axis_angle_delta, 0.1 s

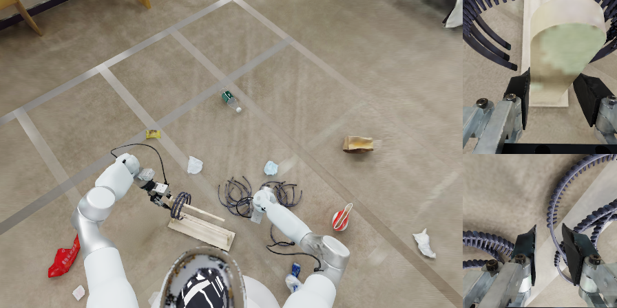R 508 -151 38, 22 10 -97, 25 96 16, 23. L 456 232 164, -33 -56 -76, -93 33 16, 38. Camera 57 -30 1510, 45 0 -89, 3 -100 2

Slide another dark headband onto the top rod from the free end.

right position: 0.0 0.2 -1.1; rotation: 0.20 0.70 0.68 0.2; gripper: 2.3
left position: 0.0 0.0 0.0; rotation: 0.86 0.16 -0.49 0.1; gripper: 0.0
